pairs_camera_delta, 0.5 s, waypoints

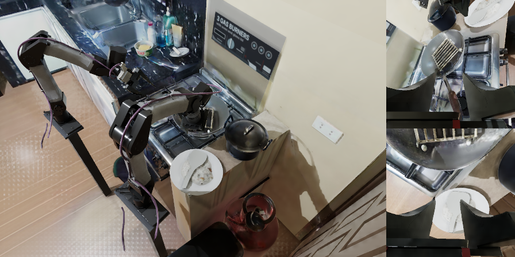R 2 14 1053, 9 31 95, 97 18 -15, 50. L -200 -174 1125, 83 55 -13, -55 83 -2, 56. Camera 926, 0 -64 -77

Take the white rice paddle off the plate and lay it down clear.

R: position x=-14 y=+69 z=-52 rotation rx=-6.0 ry=+1.6 rz=+4.2 grip=-6 | L: position x=+11 y=+47 z=-9 rotation rx=+10.2 ry=+10.4 rz=+2.6 grip=+1
